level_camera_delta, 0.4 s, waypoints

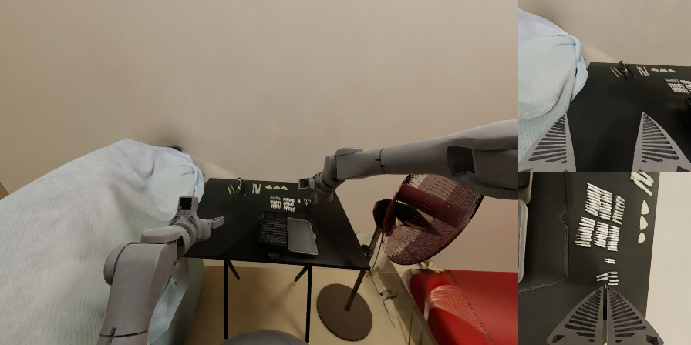R 237 564 731, 1 82 58, 1 -58 82, 2. L -192 515 557, 0 54 84, 100 0 0, 119. Base. Camera 598, 0 50 86, 100 0 0

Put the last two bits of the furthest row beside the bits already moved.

R503507503501500500498 L500500500500500500500 B500500500
